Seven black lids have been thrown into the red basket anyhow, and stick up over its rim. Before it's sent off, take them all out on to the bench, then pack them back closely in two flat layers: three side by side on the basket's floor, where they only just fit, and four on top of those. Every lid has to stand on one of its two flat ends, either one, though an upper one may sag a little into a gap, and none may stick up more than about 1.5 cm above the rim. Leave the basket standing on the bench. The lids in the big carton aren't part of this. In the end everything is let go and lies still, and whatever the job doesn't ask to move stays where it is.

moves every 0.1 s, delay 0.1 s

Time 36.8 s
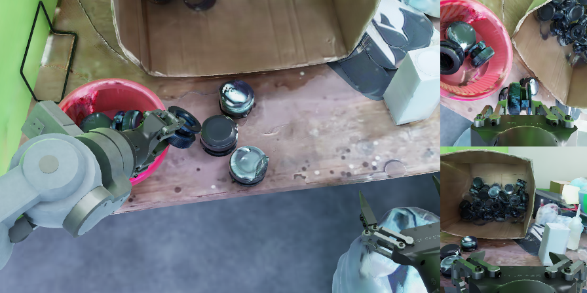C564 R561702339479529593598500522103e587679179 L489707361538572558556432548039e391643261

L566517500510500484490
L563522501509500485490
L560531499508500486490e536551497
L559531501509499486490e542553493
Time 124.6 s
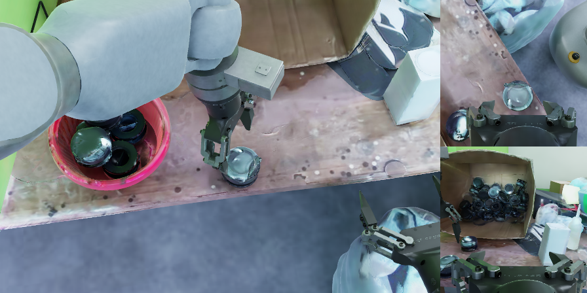C564 R561702339479529593598500522103e587679179 L507722359516599493458500409082e449594307

L483491505501481499500e467502492
L480489506501475499500e460504489
L480490504501474497500
L480491503501475498500
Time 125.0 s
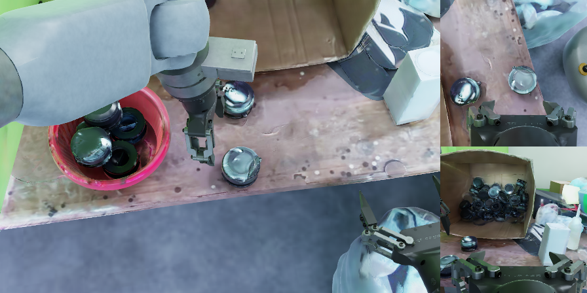C564 R561702339479529593598500522103e587679179 L499719362518598499487502401082e439594304

L479490505501474499500
L480489505501474498500
L479491505501474498500
L478492505502475499500e481494488
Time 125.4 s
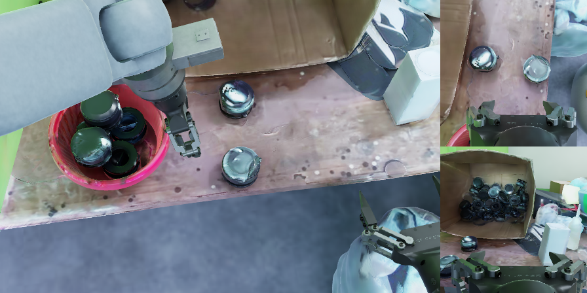C564 R561702339479529593598500522103e587679179 L490716365519598508526502404082e427594300

L480493504501475499500e492485491
L476493504501474499500
L473494507502474500492
L473496505501474500492e499484493
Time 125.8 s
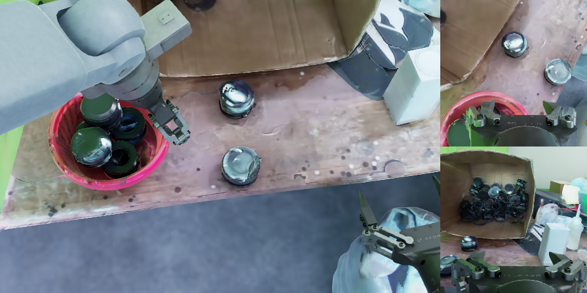C564 R561702339479529593598500522103e587679179 L481713368517597516562503421081e422590296

L475496505501474500494e498488494
L474496507502475500500
L475498506501475499500
L475499506501474499500e501492497
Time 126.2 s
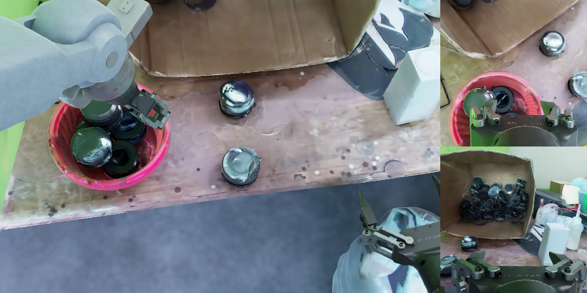C564 R561702339479529593598500522103e587679179 L471712371510597522587502451074e420586294

L477499507502474499500e505490499
L473498507502474500500
L475499506501474500500
L475499507501475500500
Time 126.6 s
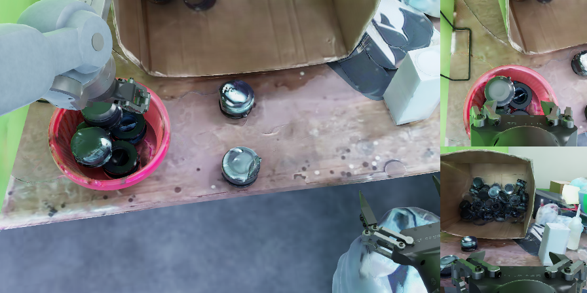C564 R561702339479529593598500522103e587679179 L461712373503596526599501488074e419585293

L481500506501481500500e488514497
L486500504501486500500e484519495
L495501502500493499500
hold
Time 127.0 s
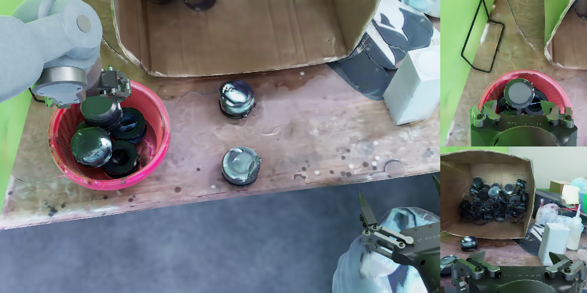C564 R561702339479529593598500522103e587679179 L454712376496596527599500513074e416589292

hold
hold
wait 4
L500511503
L500521507
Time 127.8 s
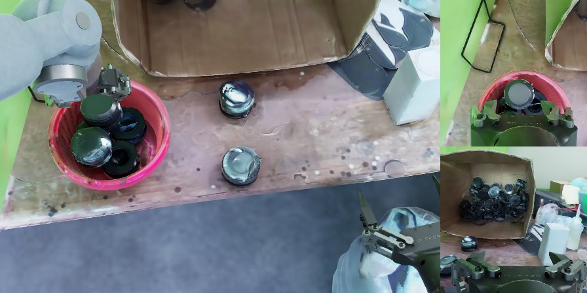C564 R561702339479529593598500522103e587679179 L454712376496596527599500514074e416591292

L499530509e497533506
L497531511e494538505
L497526506
L497516505
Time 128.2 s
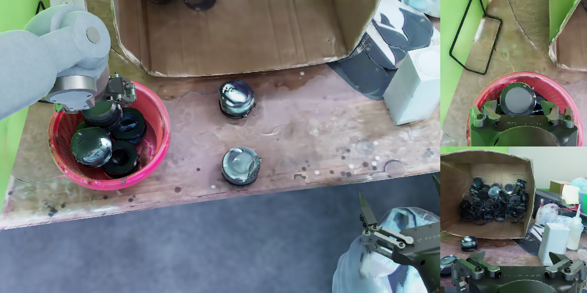C564 R561702339479529593598500522103e587679179 L454723379496596526599501514074e416601295

L500506505
L500502502e497506498
L500500501501500500472e496504497
L499500500501500500472
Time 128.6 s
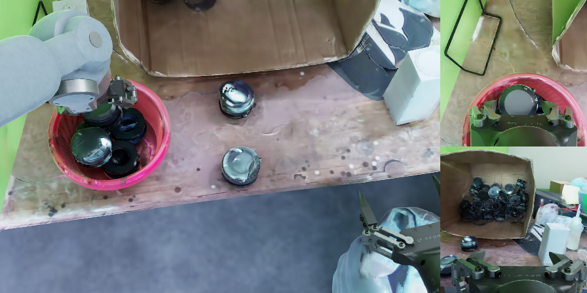C564 R561702339479529593598500522103e587679179 L454726380496596527599500514070e416604296

L499500500500500500480
L499500499500500500486
L499500500500500500486
L499500500500500500486
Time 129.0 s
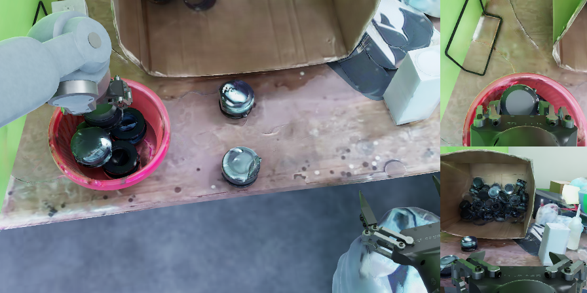C564 R561702339479529593598500522103e587679179 L454726380496596527599500514061e416605295

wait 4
L498500498
L497500496
L497500495
L498499494e490506493
L499500496e492506495
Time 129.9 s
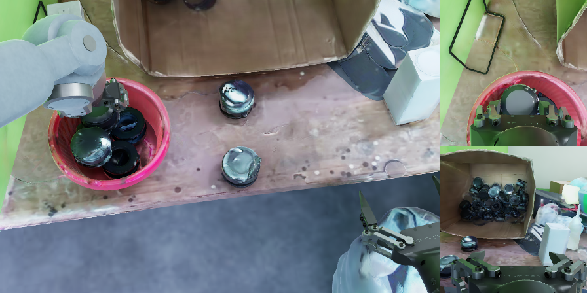C564 R561702339479529593598500522103e587679179 L452726379496596527599500514061e414605295

L503501498
L504500500
L504499500
L503499500
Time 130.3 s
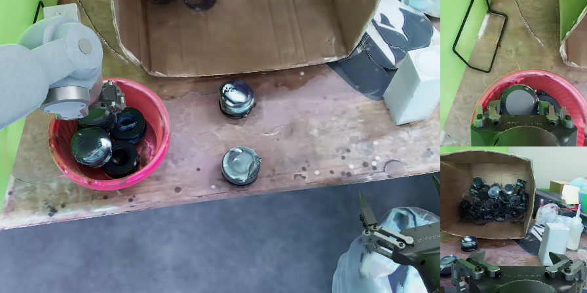C564 R561702339479529593598500522103e587679179 L452726378496596527599500514061e412606293

L502500501
hold
hold
hold
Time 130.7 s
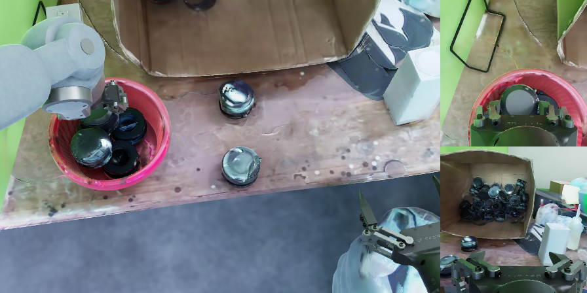C564 R561702339479529593598500522103e587679179 L452726378496596527599500514061e413606294

hold
L500500500500500500514
L500500500500500500510
L500500500500500500507
hold
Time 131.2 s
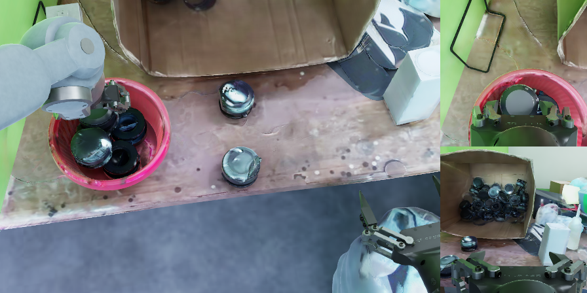C564 R561702339479529593598500522103e587679179 L452726378496596527599500514070e412606293

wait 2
L501485497
L501471495
L507454494501506500500
L513448491500511500500e484482482
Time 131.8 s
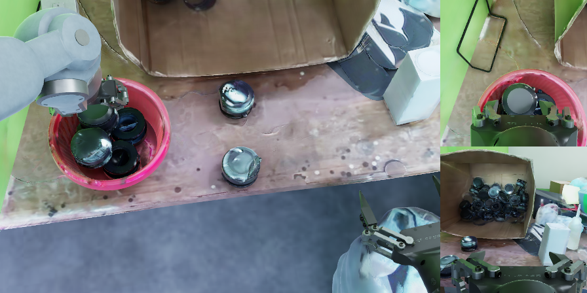C564 R561702339479529593598500522103e587679179 L453719377496596527599500513070e411602292

L521465491500520501500e490489488
L528485493500527501500
L529498489498529501500
L527499492498528501500
